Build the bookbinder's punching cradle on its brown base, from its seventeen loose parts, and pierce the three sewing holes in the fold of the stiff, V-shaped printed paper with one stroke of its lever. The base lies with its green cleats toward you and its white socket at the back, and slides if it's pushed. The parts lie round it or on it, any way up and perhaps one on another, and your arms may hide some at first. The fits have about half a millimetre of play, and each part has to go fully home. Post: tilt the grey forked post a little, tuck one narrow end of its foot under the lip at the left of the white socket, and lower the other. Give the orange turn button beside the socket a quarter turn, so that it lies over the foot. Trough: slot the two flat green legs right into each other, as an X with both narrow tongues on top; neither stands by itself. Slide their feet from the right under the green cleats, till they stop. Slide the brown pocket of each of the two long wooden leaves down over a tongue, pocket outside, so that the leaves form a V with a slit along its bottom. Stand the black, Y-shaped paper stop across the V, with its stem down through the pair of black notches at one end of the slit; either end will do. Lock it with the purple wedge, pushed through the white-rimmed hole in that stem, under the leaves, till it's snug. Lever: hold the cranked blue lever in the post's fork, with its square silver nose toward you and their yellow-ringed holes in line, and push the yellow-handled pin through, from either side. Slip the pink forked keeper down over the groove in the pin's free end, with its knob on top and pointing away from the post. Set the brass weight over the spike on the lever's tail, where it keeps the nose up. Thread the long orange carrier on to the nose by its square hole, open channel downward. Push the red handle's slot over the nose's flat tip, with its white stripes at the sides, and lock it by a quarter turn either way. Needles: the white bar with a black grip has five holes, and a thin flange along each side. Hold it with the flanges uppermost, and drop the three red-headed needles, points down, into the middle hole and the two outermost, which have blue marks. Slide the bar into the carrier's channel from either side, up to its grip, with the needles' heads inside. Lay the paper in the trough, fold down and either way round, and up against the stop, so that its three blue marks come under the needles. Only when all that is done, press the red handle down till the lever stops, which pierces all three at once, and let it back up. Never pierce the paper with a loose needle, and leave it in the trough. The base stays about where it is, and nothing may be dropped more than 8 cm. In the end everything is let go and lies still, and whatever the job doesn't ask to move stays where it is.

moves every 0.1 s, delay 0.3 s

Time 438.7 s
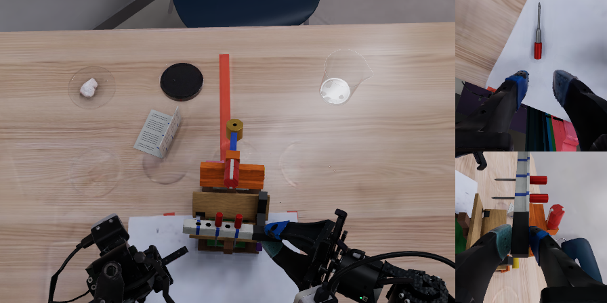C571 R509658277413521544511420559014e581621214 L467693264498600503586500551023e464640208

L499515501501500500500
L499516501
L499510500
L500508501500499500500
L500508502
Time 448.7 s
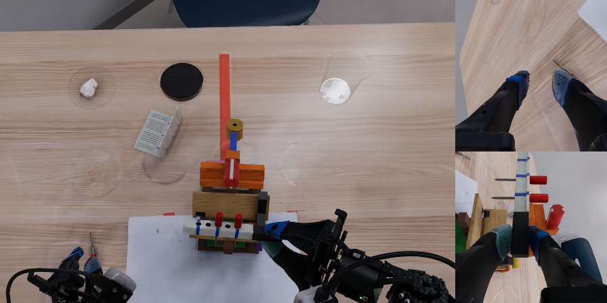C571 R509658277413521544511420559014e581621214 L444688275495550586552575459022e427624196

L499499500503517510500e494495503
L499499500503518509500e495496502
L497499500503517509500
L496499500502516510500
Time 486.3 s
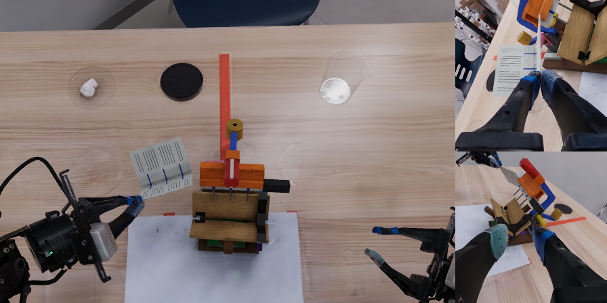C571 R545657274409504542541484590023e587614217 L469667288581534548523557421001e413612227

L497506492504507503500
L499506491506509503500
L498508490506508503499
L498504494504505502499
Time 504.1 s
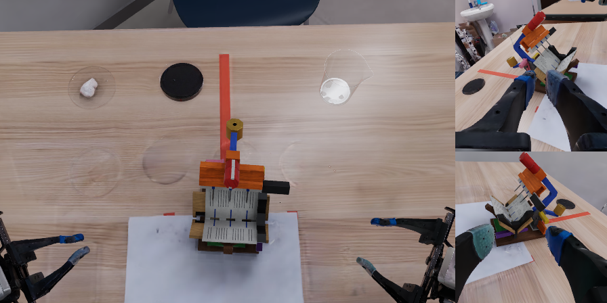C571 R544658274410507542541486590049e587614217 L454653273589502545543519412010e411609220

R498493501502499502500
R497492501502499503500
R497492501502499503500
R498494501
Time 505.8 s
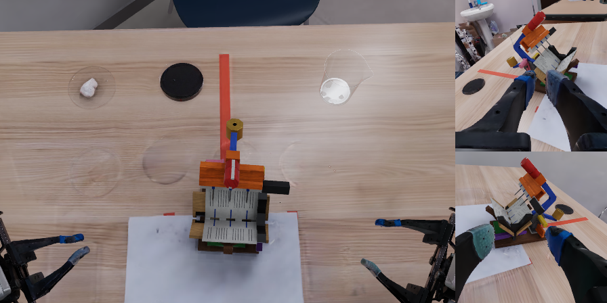C571 R545657274409504541540484590049e586614217 L454653273589502545543519412010e411609220

hold
hold
hold
hold
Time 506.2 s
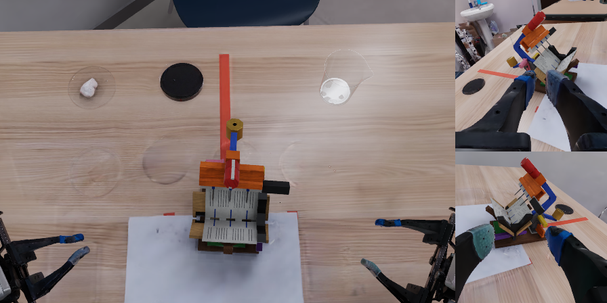C571 R545657274409504541540484590049e586614217 L454653273589502545543519412010e411609220

done
